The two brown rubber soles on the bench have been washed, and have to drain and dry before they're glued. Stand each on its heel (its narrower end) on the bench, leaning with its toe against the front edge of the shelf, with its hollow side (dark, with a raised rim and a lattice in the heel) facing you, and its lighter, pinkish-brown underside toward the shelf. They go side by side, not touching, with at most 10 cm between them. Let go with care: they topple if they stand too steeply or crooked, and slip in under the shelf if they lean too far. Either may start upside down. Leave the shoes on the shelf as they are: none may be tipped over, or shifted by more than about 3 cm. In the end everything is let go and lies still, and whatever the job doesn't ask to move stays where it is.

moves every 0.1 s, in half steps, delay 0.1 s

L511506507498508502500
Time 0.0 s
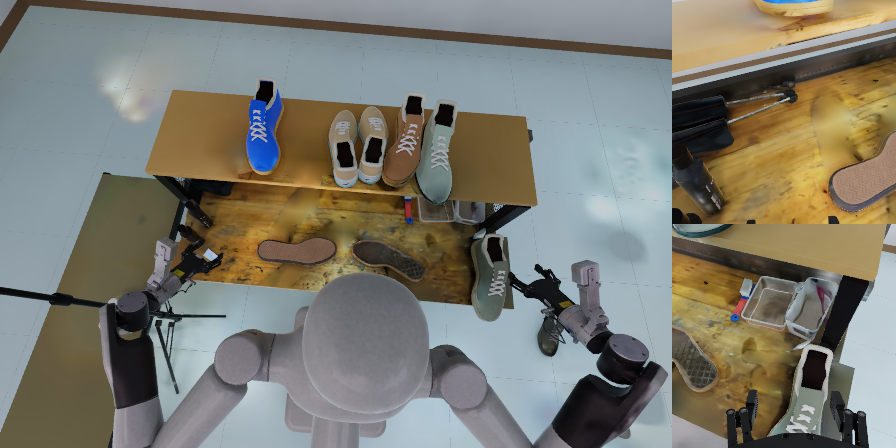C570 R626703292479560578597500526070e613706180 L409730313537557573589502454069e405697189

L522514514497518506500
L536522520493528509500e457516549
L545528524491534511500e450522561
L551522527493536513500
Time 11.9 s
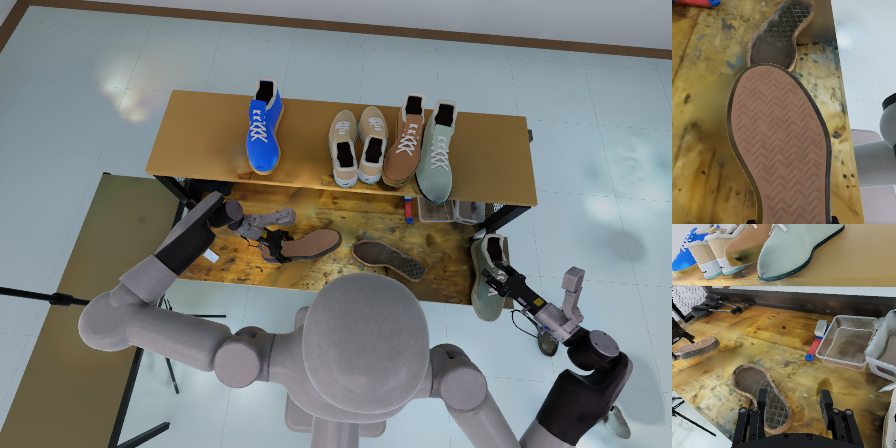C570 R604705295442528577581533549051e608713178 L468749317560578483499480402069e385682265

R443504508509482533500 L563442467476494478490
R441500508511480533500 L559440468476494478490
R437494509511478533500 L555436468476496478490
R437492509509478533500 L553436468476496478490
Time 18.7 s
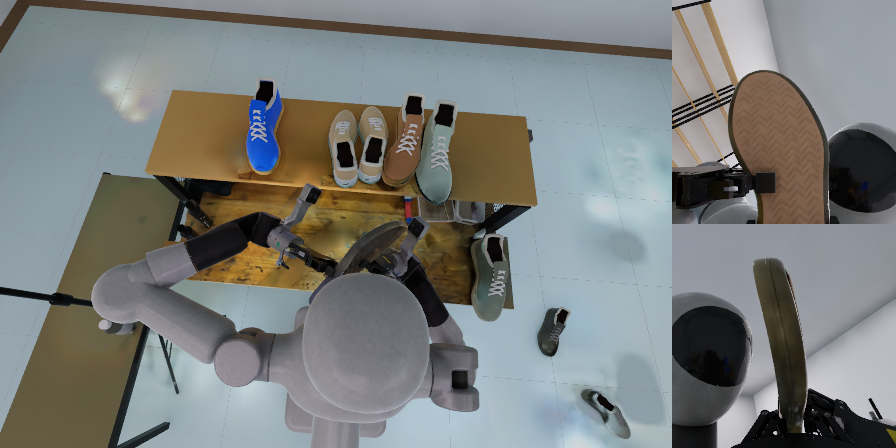C570 R514667290444418488442529576014e593756240 L506669283575458449445417488069e391679278

L497502506
L497502506
L497504506
L497506506
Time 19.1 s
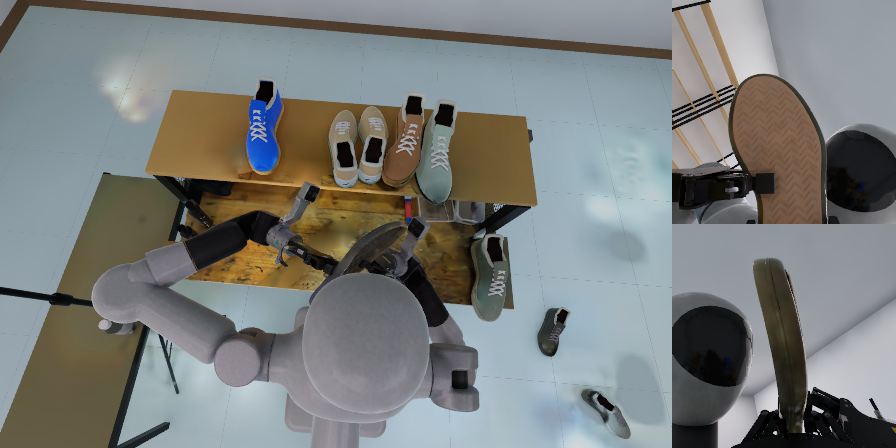C570 R514667290444418488442529576014e593756240 L505669285575458449445417488070e391679278

L497506506
L496506504
L498506504
L496508504
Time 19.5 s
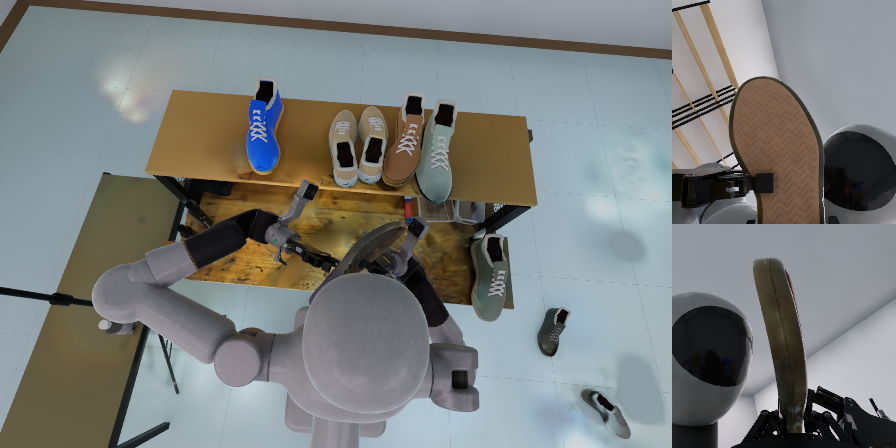C570 R514667290444418488442529576014e593756240 L504670286575458449445417488070e391679278

L496508504
L497508506
L498506504
L500506502
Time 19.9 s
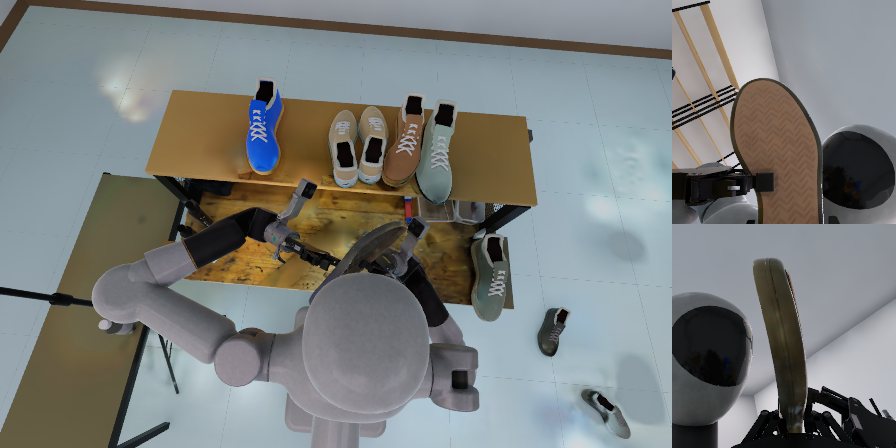C570 R514667290444418488442529576014e593756240 L503670287575458449445418488070e391679278

L502506500
L502506498
L502506498
L502506498
L502504500
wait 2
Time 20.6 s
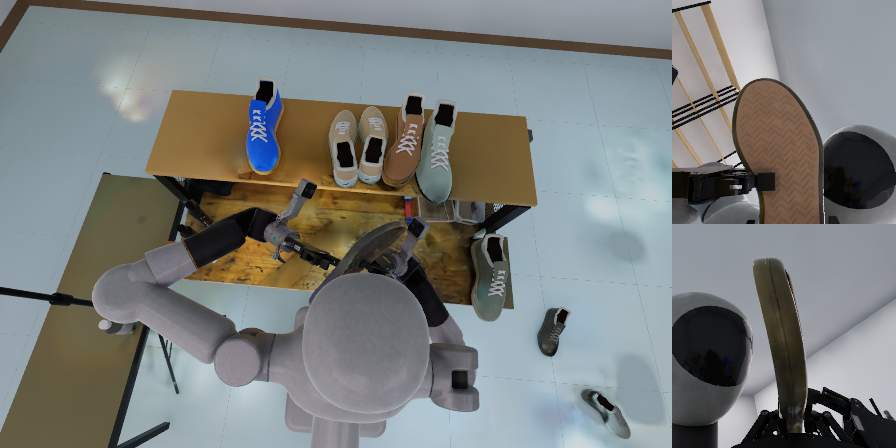C570 R514667290444418488442529576014e593756240 L503670287575458449445417488070e390679278

hold
L476518502
L452534505502500502500
R493510513501504494490 L463526514505492506500
R485522526501508490490 L487514513509486511500
R482538538504514479490 L493516515514482517500
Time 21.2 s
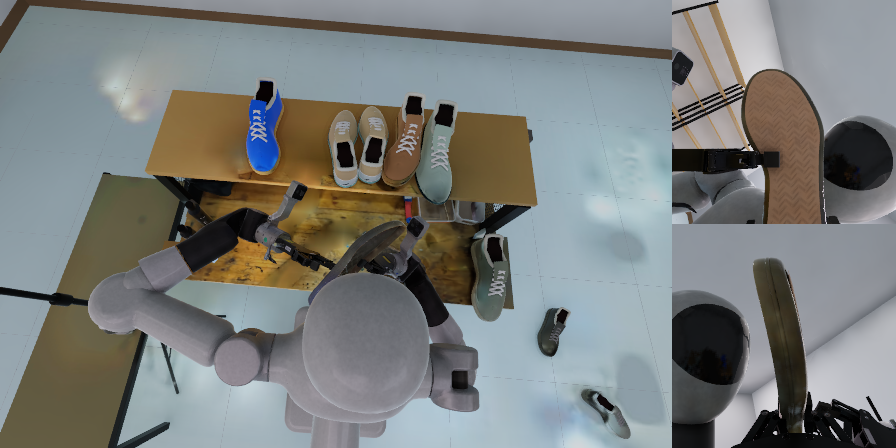C570 R513668292442420488444530577014e593755240 L497676288578462450449415485070e388681273

R484550544505518471490 L490522521518480518500
R489556547507520467490 L483528526520480520500
R489556547507518467490 L479532528522480520500
R491554547509518467490 L471534533524478520500
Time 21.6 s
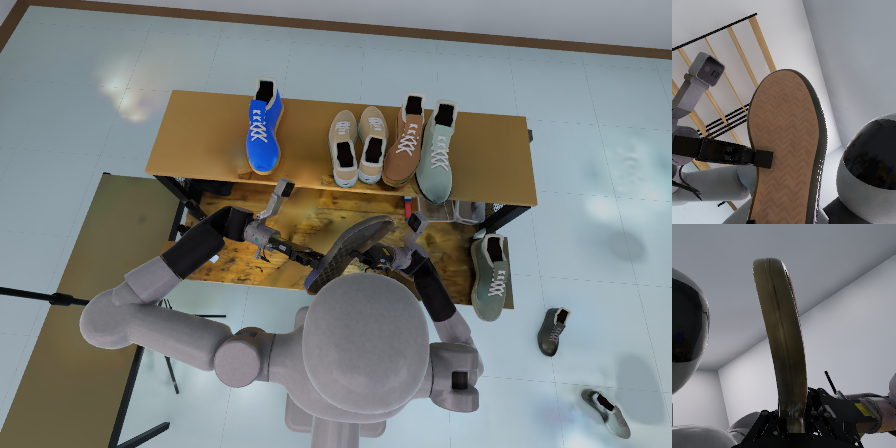C570 R510679300426433494460536584014e598753242 L495682292588480457465412469070e385682265

R493554547509518469490 L468536536522478520500
R497556549509516469490e519486512 L462538538522478518500
R497558551507516467490e515488512 L458538537524480518500
R500556554507518467490 L456536537524480518500
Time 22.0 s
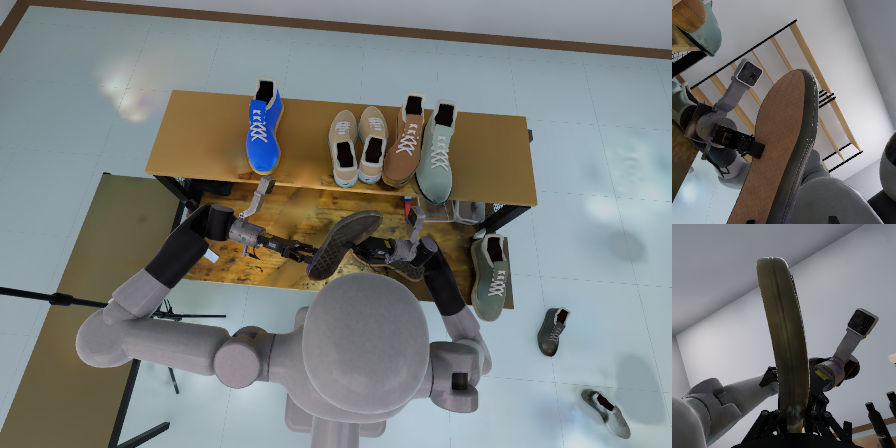C570 R508690309413452499478538590014e604749245 L489692299595500469484414451070e382685256

R502558556509520467490 L456536537522480518500
R503556550509516469490 L452540539522480520500
R503558550509516469490 L450540539522480520500
R503560552509516467490 L448538540522480520500
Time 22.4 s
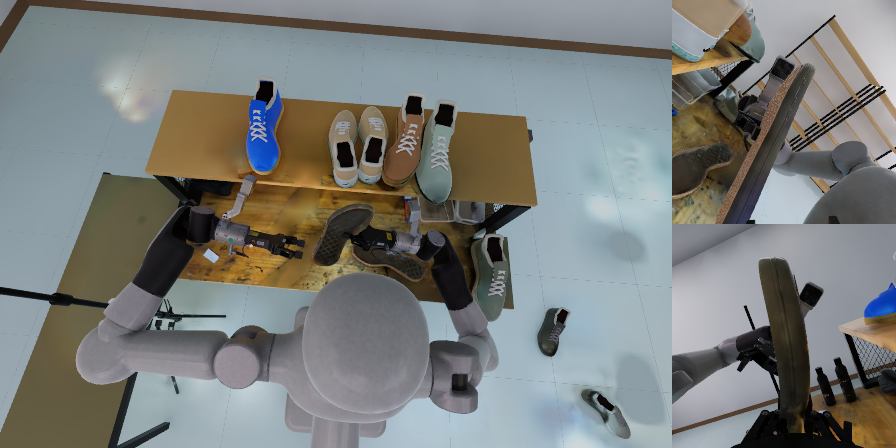C570 R507701318405470507496536593014e607746248 L481700305597516481501421439070e381688249

R506558554509514467490 L446538540522482522500
R510558557509514467490 L444538540522482522500
R512560561507514467490 L442536540522482520500
R512552555505512473490e500492522 L449528533520484518500
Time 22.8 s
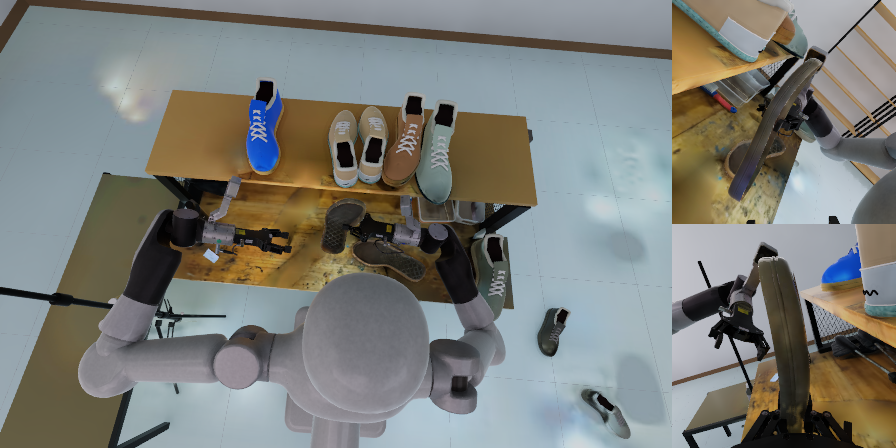C570 R508716330402495518516529594014e611742252 L469711314593535500524435428070e381691241

R511542551504510477490e494496521 L457522527516486514500
R508526537503508486490 L470514519513492511500
R505516530503506490490 L477510514509494507500
R502508516501502494490 L489502509504496504500
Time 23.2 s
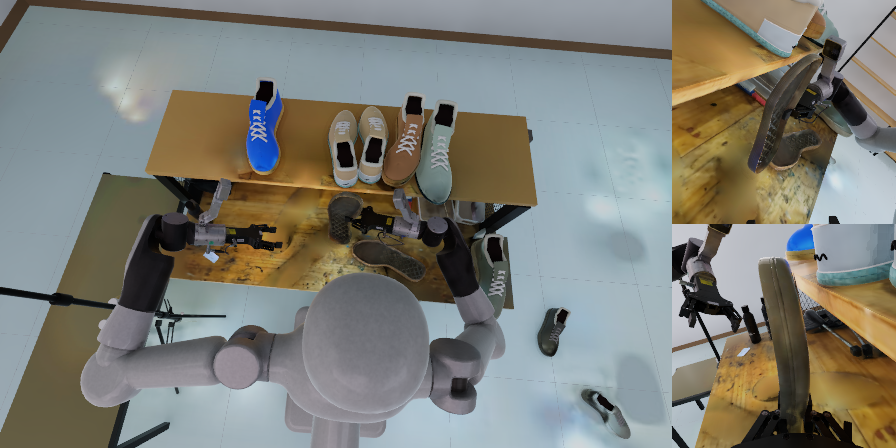C570 R510724339403510524526524594014e610741256 L461716319589544511536445424070e381693237

R501498506 L494498505
R500496502 L498496502
L498496500
L498496500
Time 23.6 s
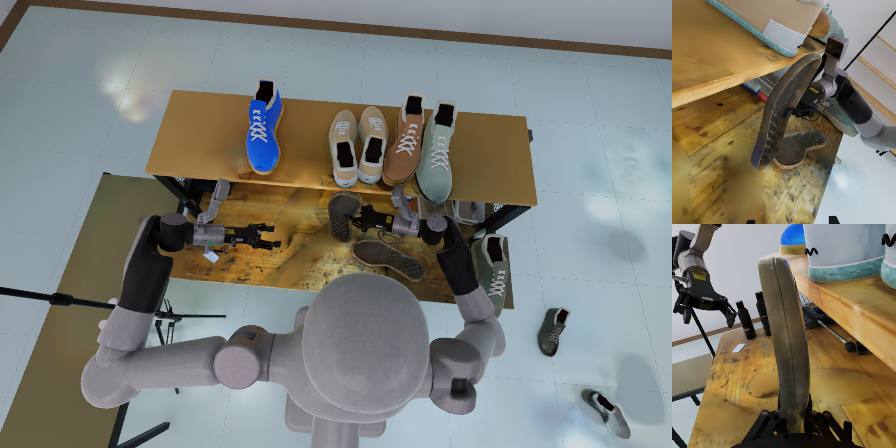C570 R511725341404511525527523593014e610740257 L460717320588545512538447424070e381693237

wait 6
R500502500
R500504502500502500490
R502506502
R502508502498502498490
R502508502
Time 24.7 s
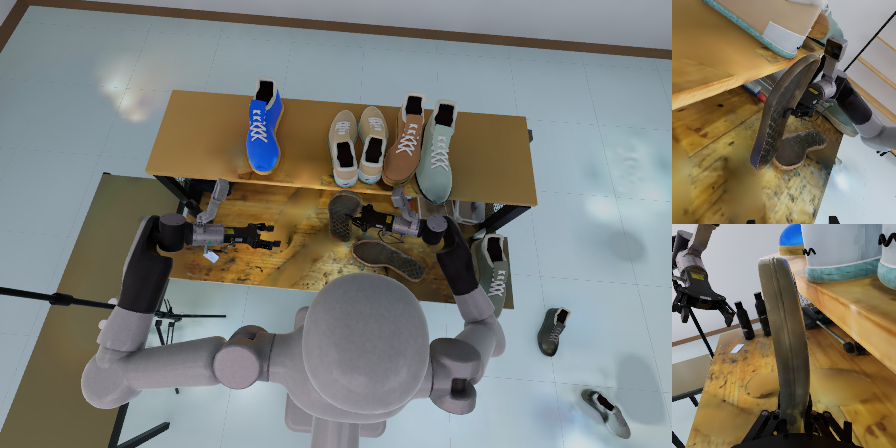C570 R511726341404511525527523593014e610740257 L460716320588545513538447424070e381693236

R502506504498502498490
R500506502
R500506502
R502508502498502498490
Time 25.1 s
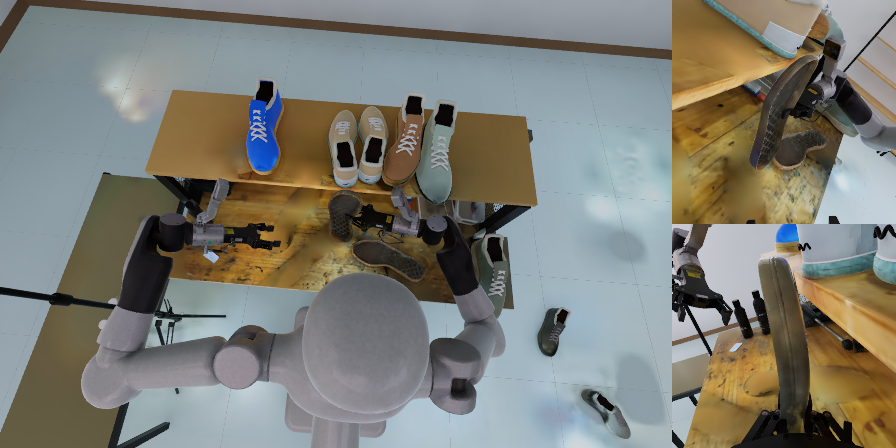C570 R511726341404512526528524593014e610740257 L460716320588545513538447424070e381693236

R502508504
R502508504498502498490
R502510504
R502510504498504496490
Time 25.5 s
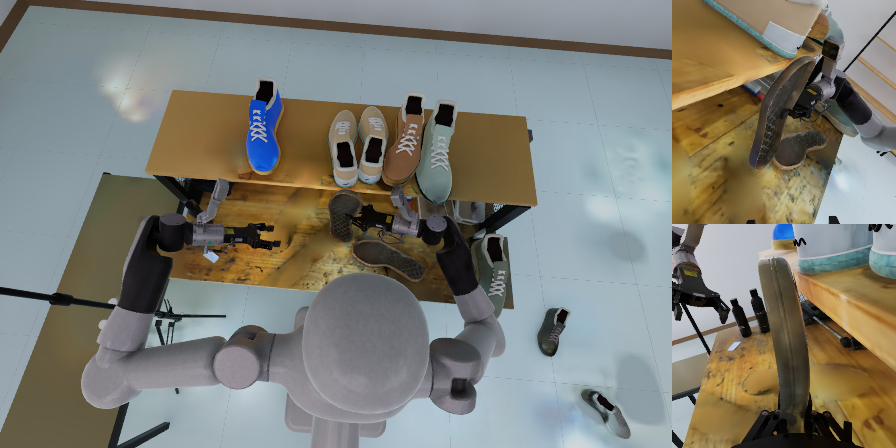C570 R511727342405513527529524592014e610740257 L460716320588545513538447424070e381693236

R500506502
R500506500
R502508500
R502508500
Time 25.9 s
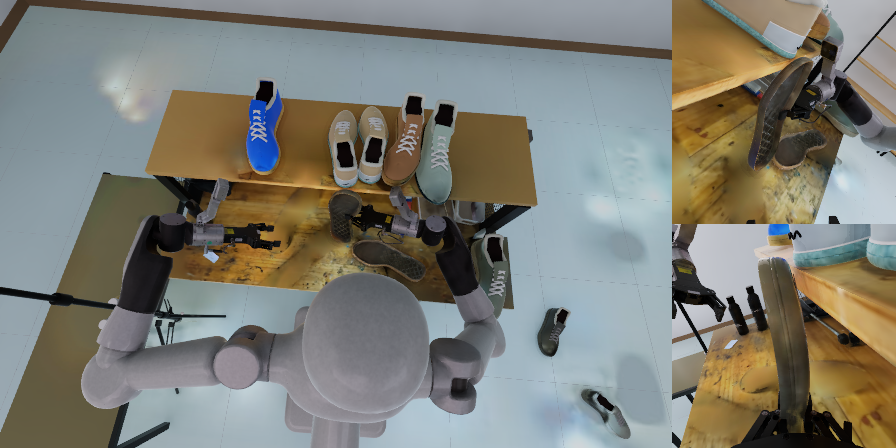C570 R511728342405515528531525592014e610740257 L460716320588545513538447424070e381693236

R502508500
R502510500
R502512500
R502512500
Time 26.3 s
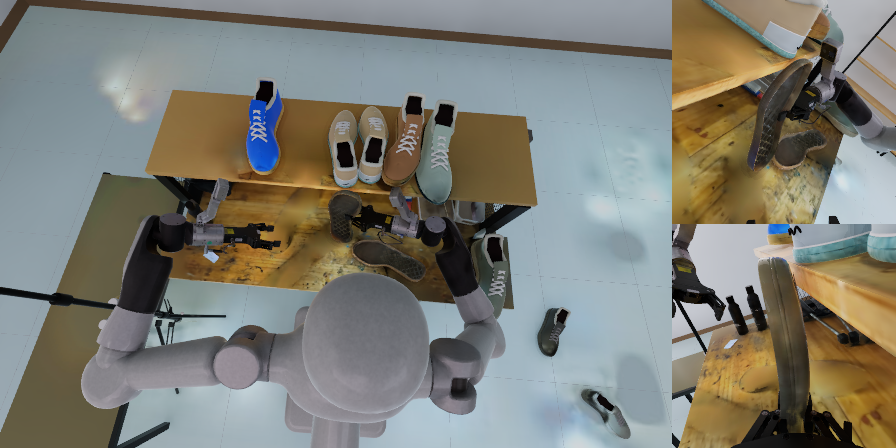C570 R511729342405515528531525592014e610740256 L460716320588545513538447424070e381693236

R502510500
R502508500
R502510500
R502512500
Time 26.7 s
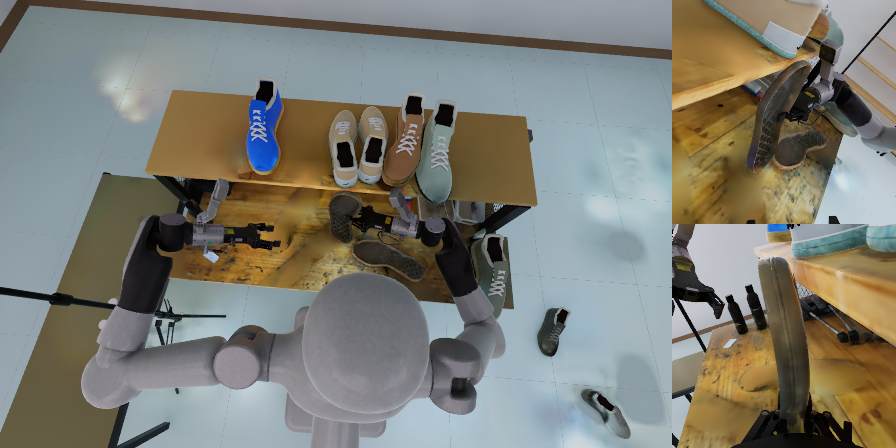C570 R511730342405514528531525592014e610741256 L460716320588545513538447424070e381693236

R502514500
R502516500
R500500500500500500490
hold
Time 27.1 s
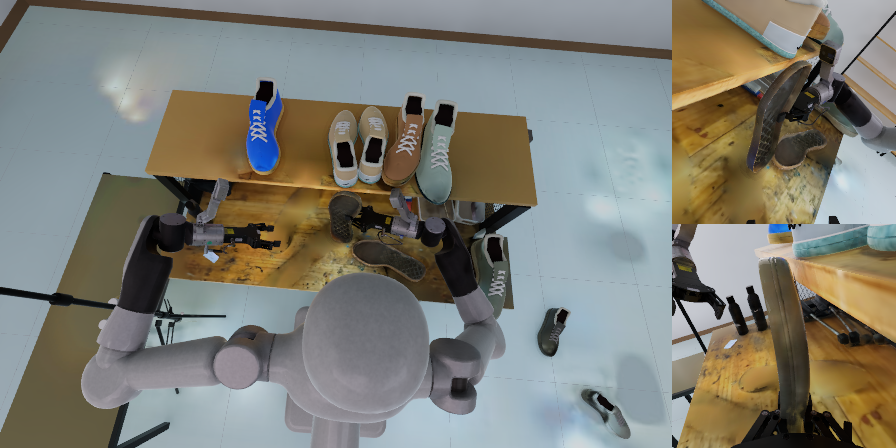C570 R511730342405514528530524592014e610741256 L460716320588545513538447424070e381693236

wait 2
R500502500500500500540
R500502500500500500540
R500502500500500500537
R500502500500500500517
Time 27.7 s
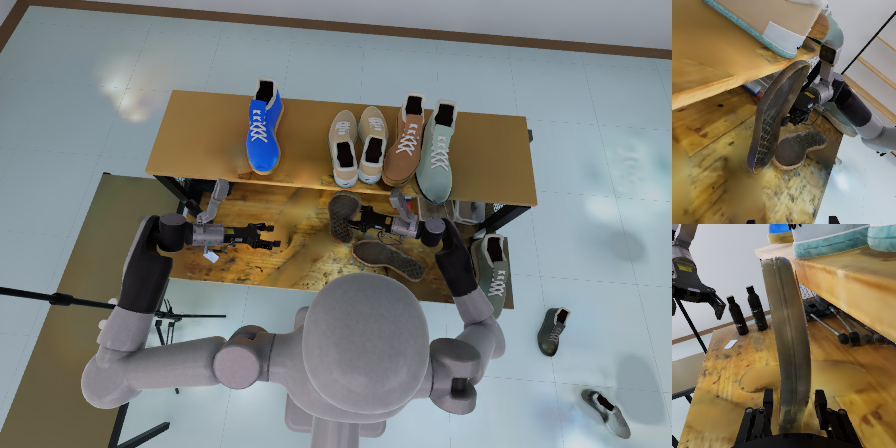C570 R511730342405514528530524592047e610741256 L460716320588545513538447424070e381693236

R500502500500500500505
hold
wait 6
R514498497
R525496493
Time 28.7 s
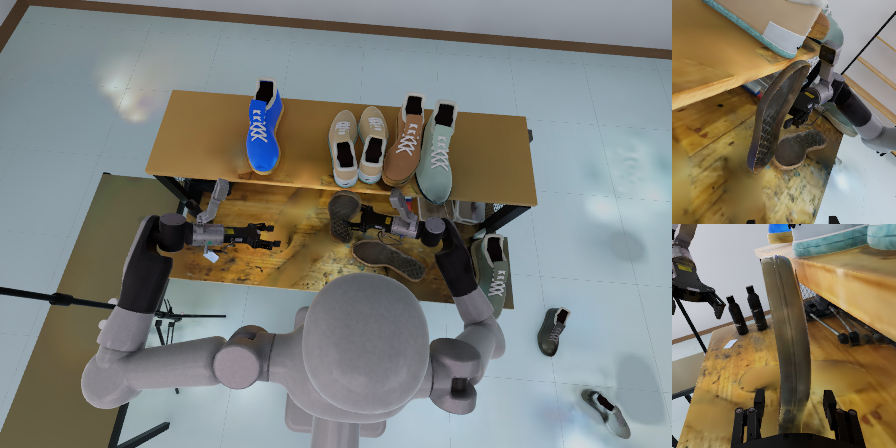C570 R511730342405513528530524592057e611741255 L460716320588545513538447424070e381693236

R539494490500502500505
R545494487500500500505
R552492480500500498511
R554490476500502498509
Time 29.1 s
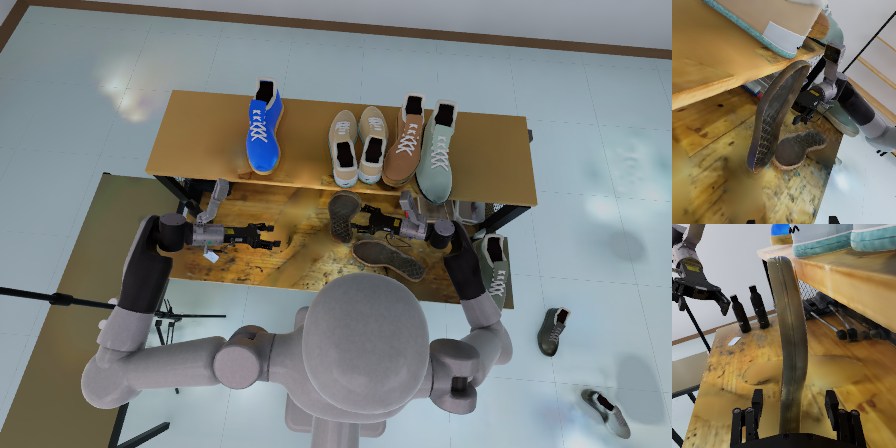C570 R519729340405513527530525592062e615738251 L460716320588545513538447424070e381693236

R551502469499504492506
R549516465497504486500
R562528453494506477500
R577532446493508471500e549448427
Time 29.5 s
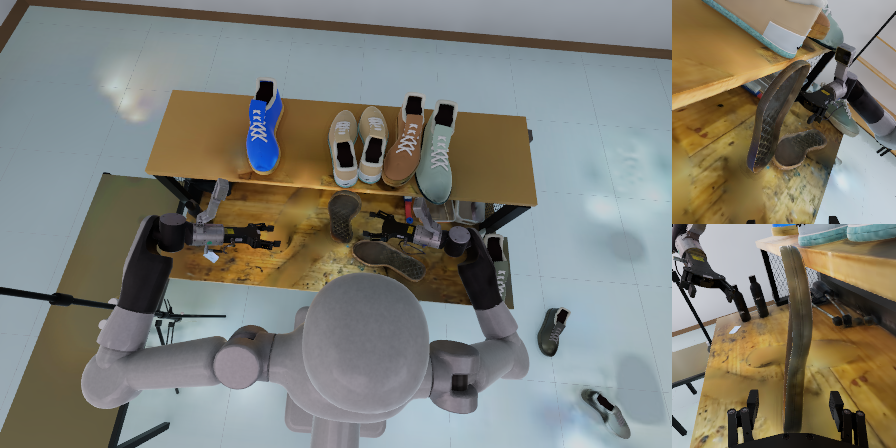C570 R529730333406520529534524591069e622733243 L460716320588545513538447424070e381693236

R581536443491508467500e547438427
R575538444489506467500
R565536453486504465500
R560536460486504463500
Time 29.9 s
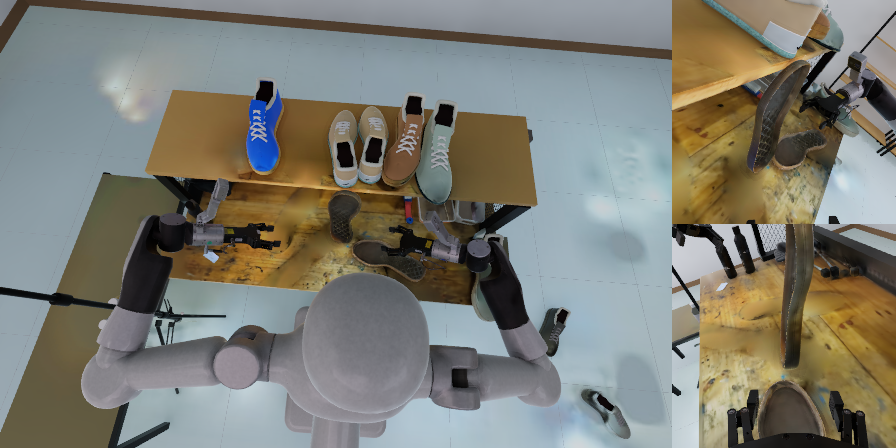C570 R544736323415541532543522588069e631720230 L460716320588545513538447424070e381693236

R549532469488502463500
R541534472486500465500
R530532481488498465500
R525530485488496465500
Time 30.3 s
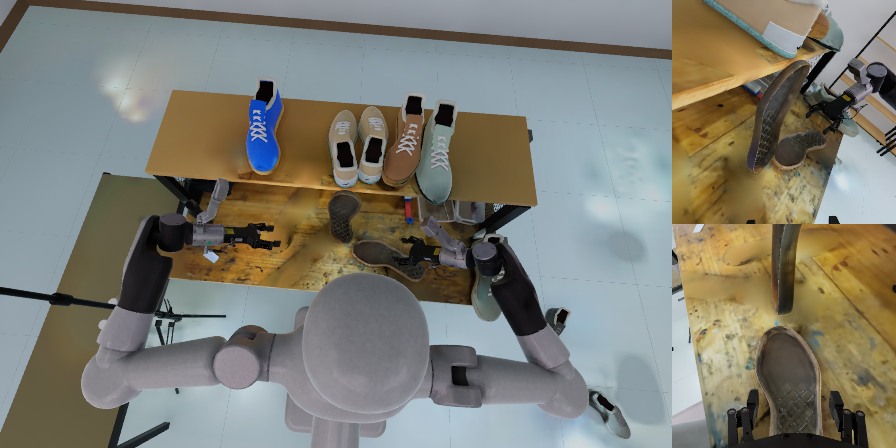C570 R553743316428564527549519585069e636709228 L460716320588545513538447424070e381693236

R515528490490494465500
R508524495492494465500
R494514497495494472500
R488508497498494478500
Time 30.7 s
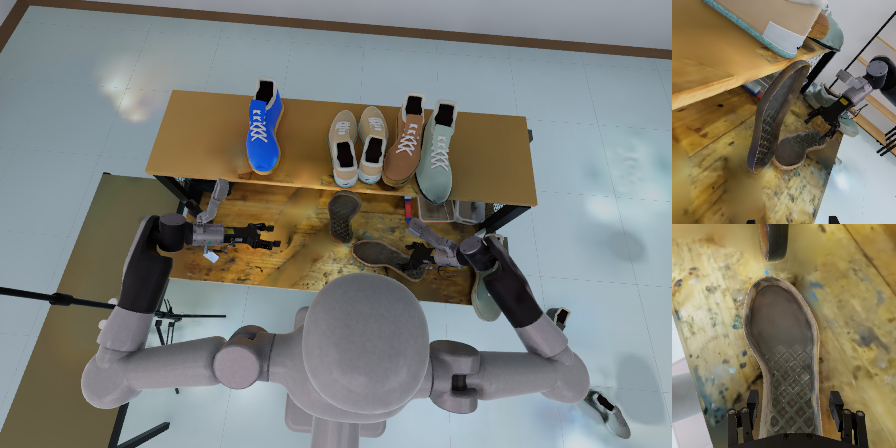C570 R558752313446582518551514585069e636707236 L460716320588545513538447424070e381693236

R490508497498494484500
R492504499499496490500e501486526
Re503482512
R504496504
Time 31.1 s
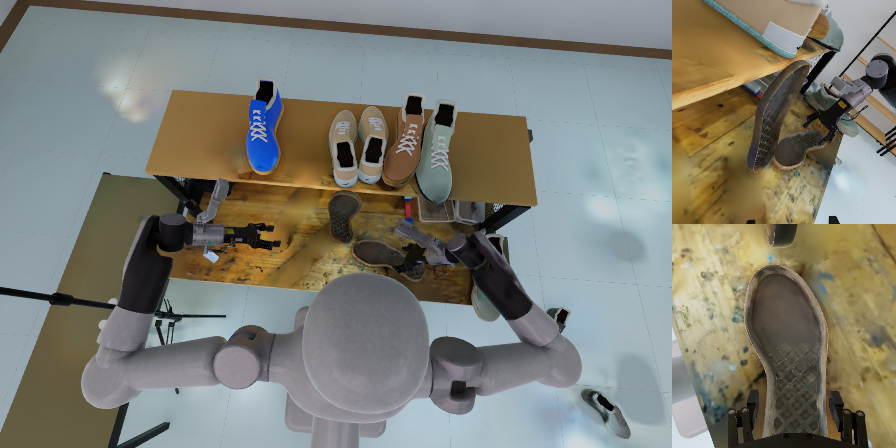C570 R556754313454588515550512586069e635709243 L460716320588545513538447424070e381693236

hold
hold
hold
hold
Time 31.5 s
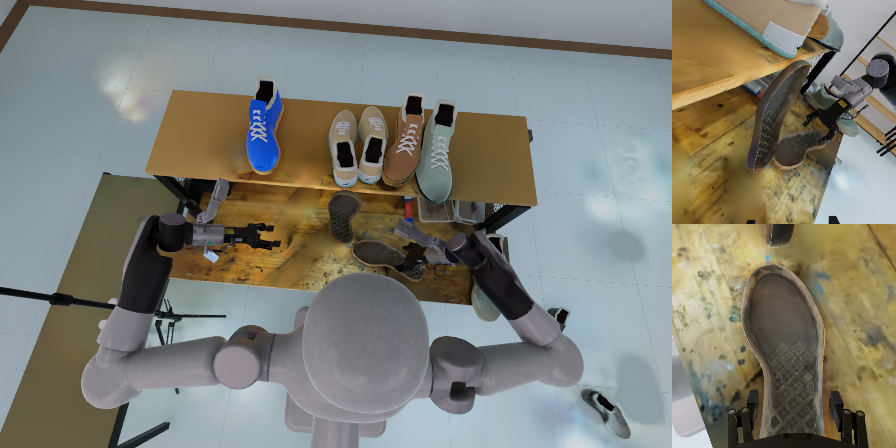C570 R556753313455588515550511586069e635708243 L460716320588545513538447424070e381693236

hold
hold
R500508500
R500516500
R500522500
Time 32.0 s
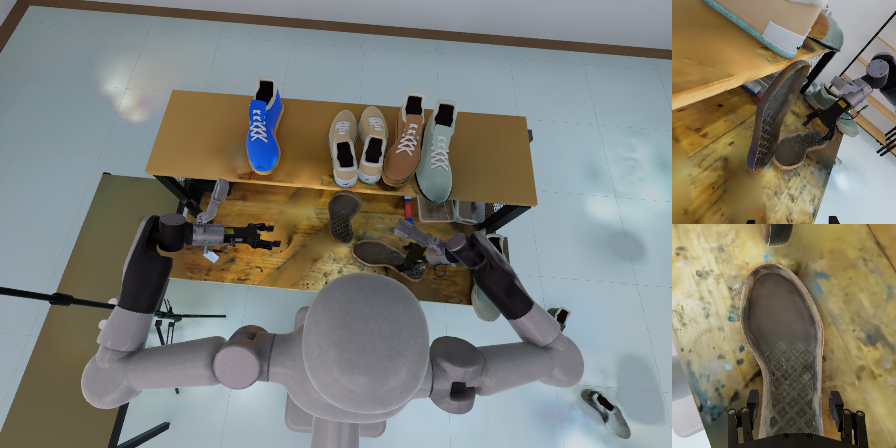C570 R556754313455588516550510586069e635707243 L460716320588545513538447424070e381693236

R502524500
R502516502
R500514500e504488502
R500516502e504486502
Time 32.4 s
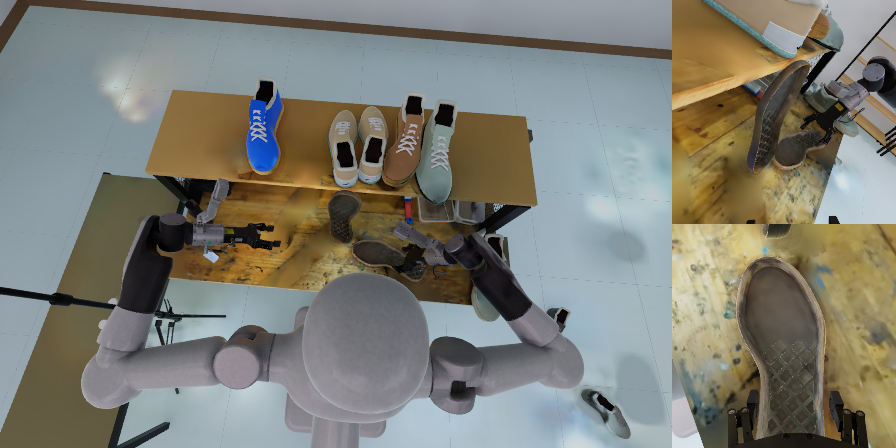C570 R556758313455588515550510586069e635708242 L460716320588545513538447424070e381693236

R504516504
R502514502
R502510500
R500508496
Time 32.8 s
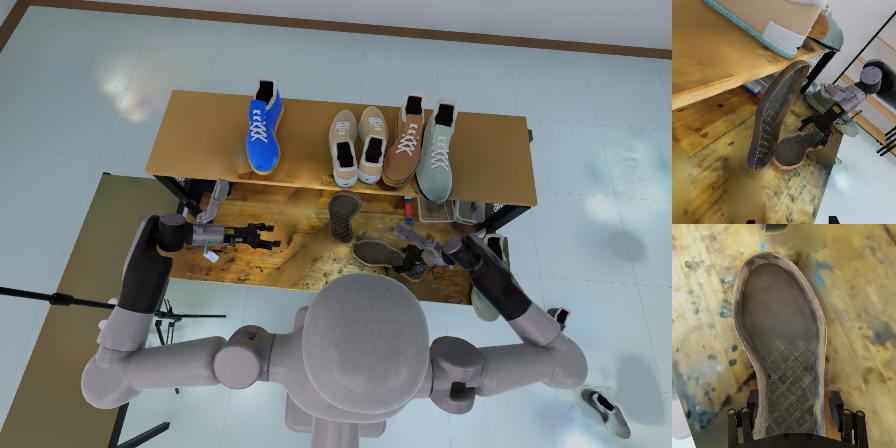C570 R556760313455588516550510586069e636706242 L460716320588545513538447424070e381693236

R497504492
R495502490e504486500
R495502490e504484500
R497504494
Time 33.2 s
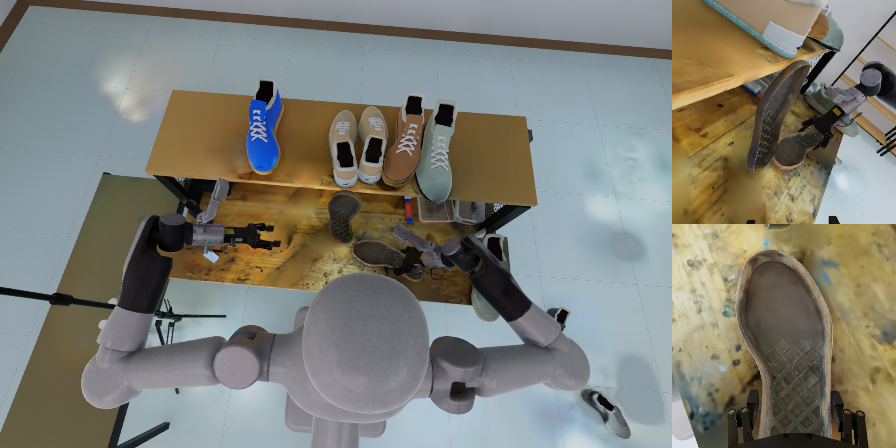C570 R556761312455588516550511586069e636705242 L460716320588545513538447424070e381693236

R495506494
R495506494
R495506492
R495506492
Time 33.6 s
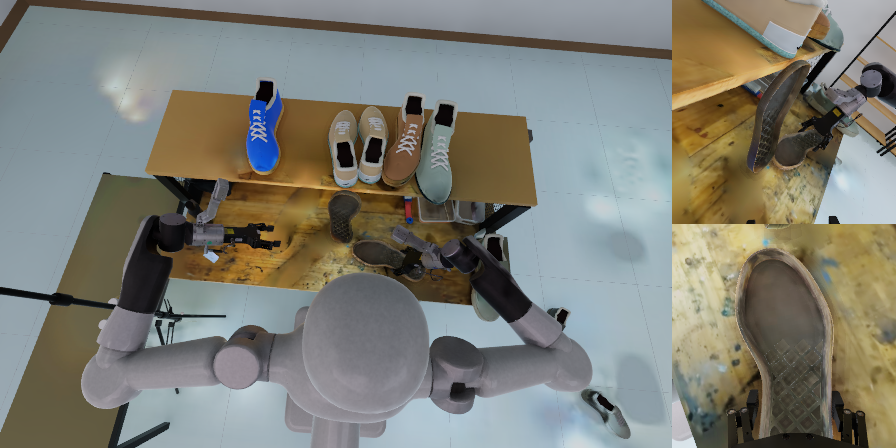C570 R555762312456588517550509586069e636704241 L460716320588545513538447424070e381693236

R495506490e502486502
R495506490e502484502
R497504492
R498502496
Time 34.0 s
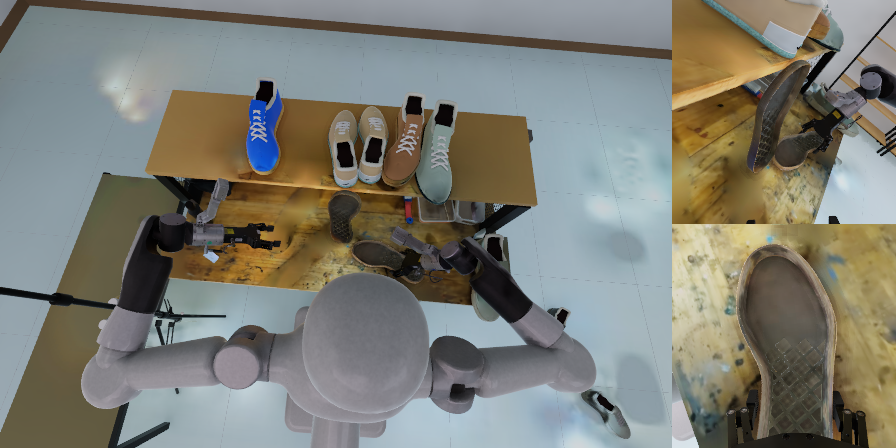C570 R555763311455588516550510586069e637703241 L460716320588545513538447424070e381693236

R498504496504500498500
R498506496506500495500
R498506496504500498500
R498506496506500495500
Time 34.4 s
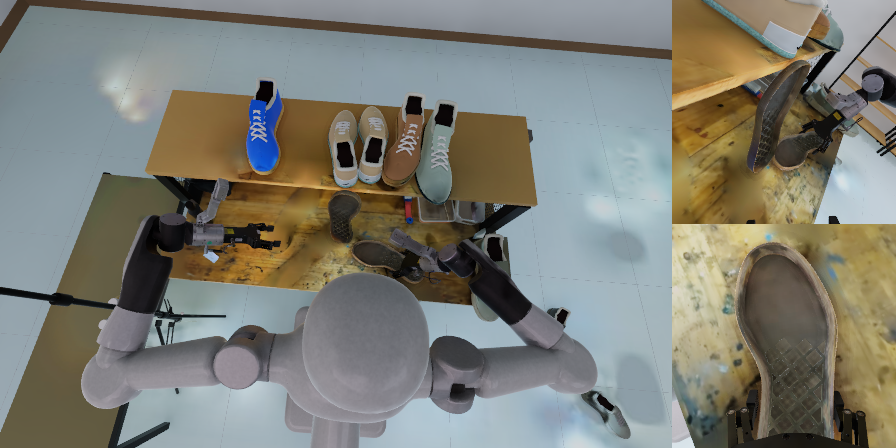C570 R555763310457588518551507586069e637702241 L460716320588545513538447424070e381693236

R498506496510500495500
R496504496508498497500e504486496
R498504496
R498500496
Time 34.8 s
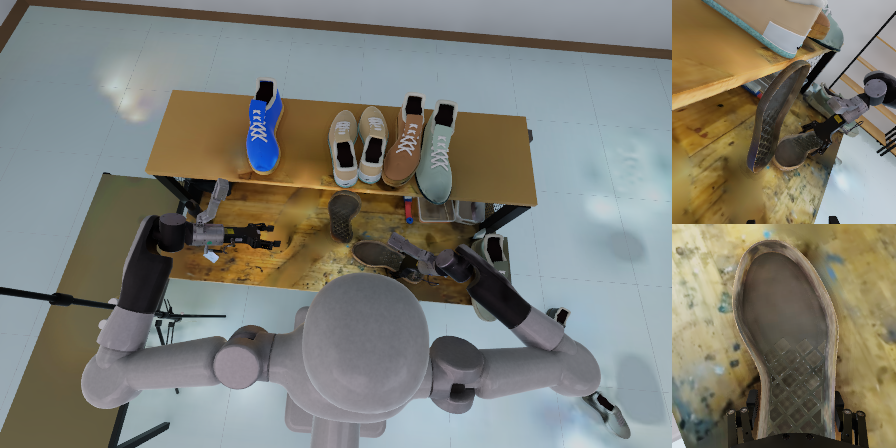C570 R555765311460588523551500586069e637701240 L460716320588545513538447424070e381693236

hold
hold
hold
R498500498498500500460
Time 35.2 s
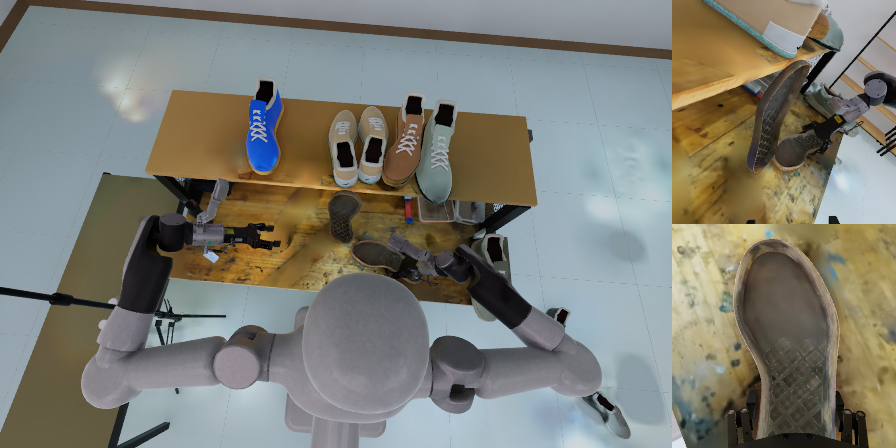C570 R555765310460588523550500586069e637701240 L460716320588545513538447424070e381693236

R498500498498500500460
R498500498500500500460
R500500500500500500460
R500500500500500500460
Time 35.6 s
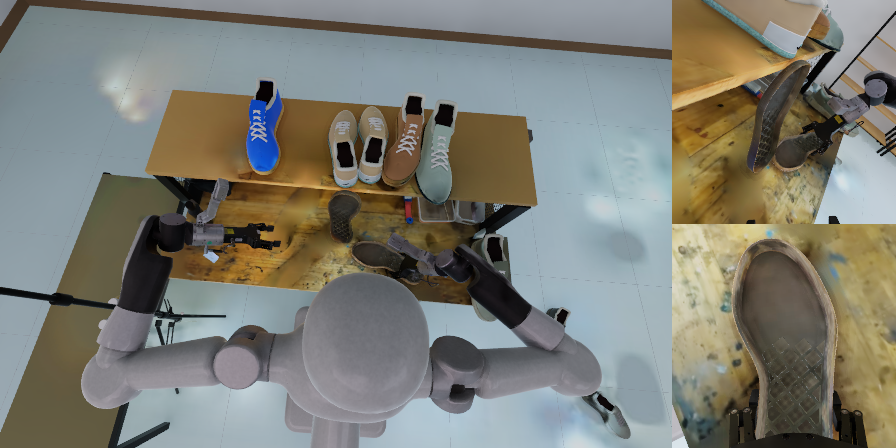C570 R554764310460589523551501586065e637701240 L460716320588545513538447424070e381693236

hold
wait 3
R505478489 L500516496505496491480
R508456477 L497530492508492485480
R505456475497494508490 L496550482508484477486
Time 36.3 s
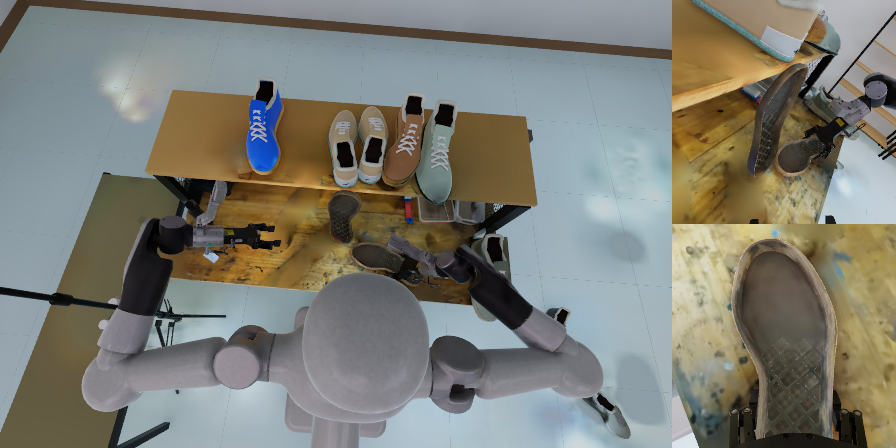C570 R555762308459589522551502586065e638699239 L460718320590541516537448423058e382694233

R502472478490488517490 L498556476511478471500
R497484486488484521490 L499560470509476471500
R485488492491482525490 L501558468509474471500
R464488500497480526490 L503552468509472473500
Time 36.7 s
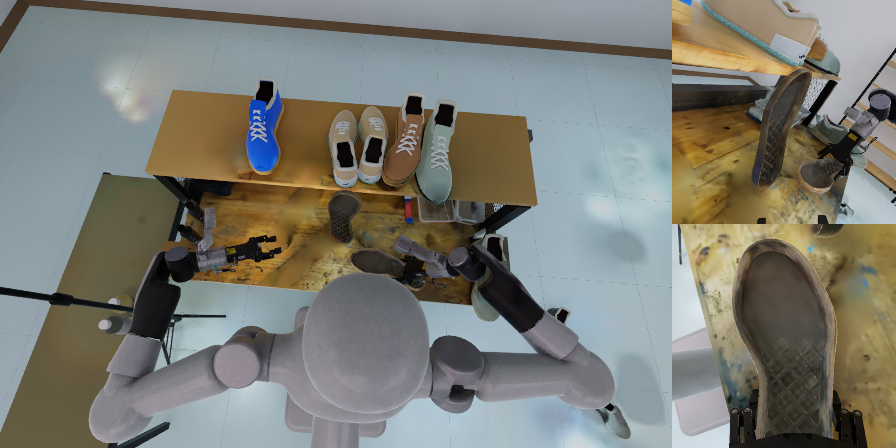C570 R553757303446583510540515591065e638695235 L459727316592521532538449423050e386699218

R446488504501478526490 L504550465509472473500
R424484506505476528490 L506544463509472475500
R412482509511478527490 L506540461507470475500
R400482508515480527490 L508536461507468475500e569534425
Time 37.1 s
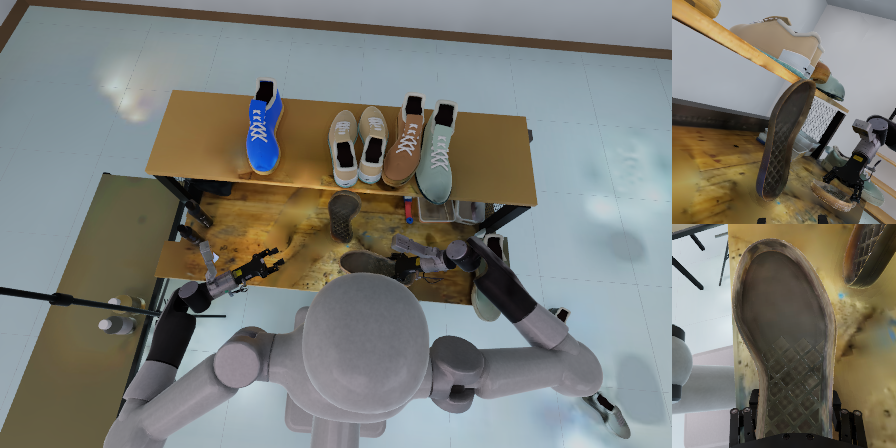C570 R541754303430571502522519596065e637701241 L460736309586501551544448427050e395704204

R396482507519482526490 L508534461507468475500e575536428
R392482503521484524490e468576538 L508524463508466477500
R392484501522488522490e461582534 L510524463508466477500
R387480500525490524490 L512522463506466477500
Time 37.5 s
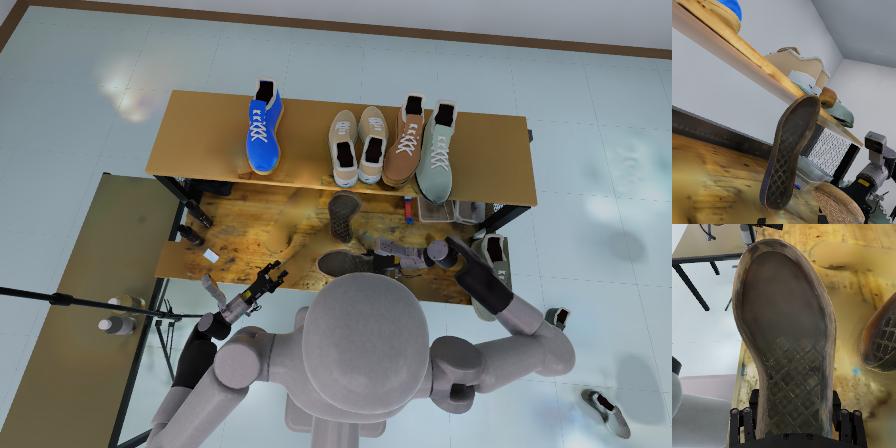C570 R521751305419559502508507599065e632713249 L462742302571484569552445434050e409710190

R389480497525492524490 L512522465506466479500
R392482503528498521490 L513514470506464479500
R393482511530502521490 L515510472506464479500
R401478516530504519490e440570518 L516504478506464481500
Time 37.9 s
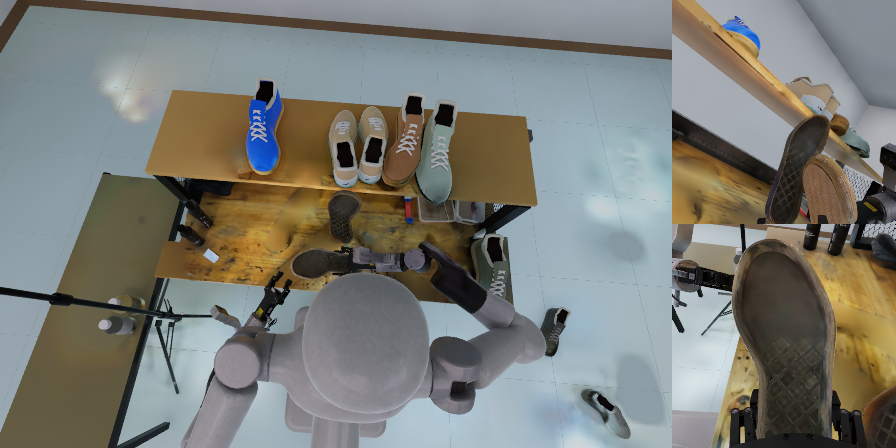C570 R500748308412546511506488599063e623727255 L464745295549472582559441445050e426713181

R412478523530508517490e437566513 L516500484506464481500
R430478525526510515490 L515496488506470483500
R446482520519508512490 L513496491505474485500e530508497
R463486516515508508490 L510498495503482490500e498506502
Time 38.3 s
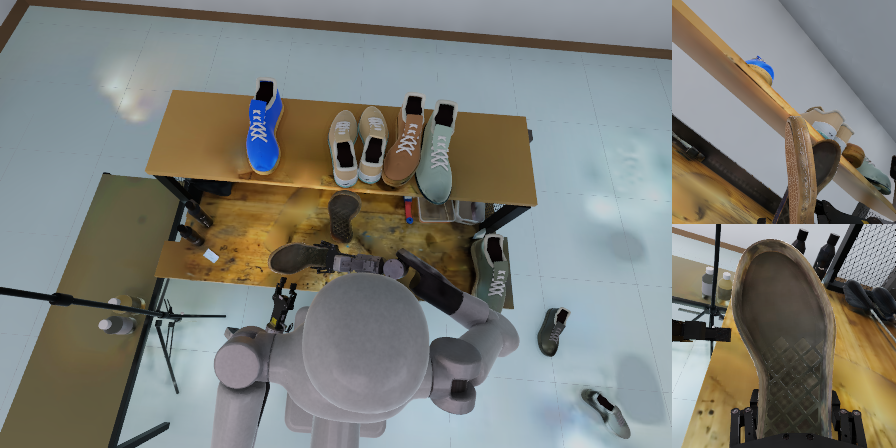C570 R484744313409533524514469594063e613737258 L467745292525463589563436456050e441715177

R475488513511506507490 L512500495501490492500
R486494505506502503490 L506500497500494496500
R494496503 Le494502503
R498496502 Le488502503
